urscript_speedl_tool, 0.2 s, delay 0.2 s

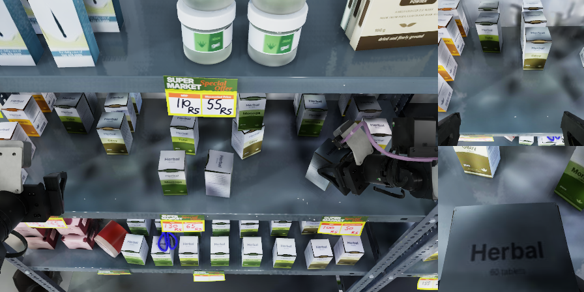R 249 592 433, -53 63 57, 73 -1 69, 56. L -321 492 330, 1 47 88, 100 0 -1, 77. Camera 672, 0 77 63, 100 0 0

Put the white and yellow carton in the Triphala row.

speedl(in_tool([0.005, 0.014, 0.011, -0.03, 0.01, 0.01]), a=5) # right
rq_move(127) # right
speedl(in_tool([0.000, 0.000, 0.000, 0.00, 0.00, 0.00]), a=5) # left
rq_move(32) # left
